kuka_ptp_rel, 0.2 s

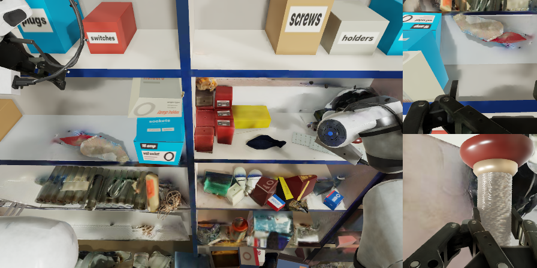R joints 86 -36 -104 -149 -143 112 136, 530 -536 500, 62 -68 -39, 74 67 0, 38. L joints 2 -63 8 -161 6 127 5, 349 365 736, 47 2 -88, 0 100 2, 88. Camera -110 -2 1035, 72 2 -69, 2 -100 0

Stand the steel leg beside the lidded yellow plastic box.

R: PTP_REL {A1 1.63, A2 0.08, A3 0.54, A4 -0.56, A5 0.07, A6 -1.12, A7 0.59}
R: GRIP(0.2)
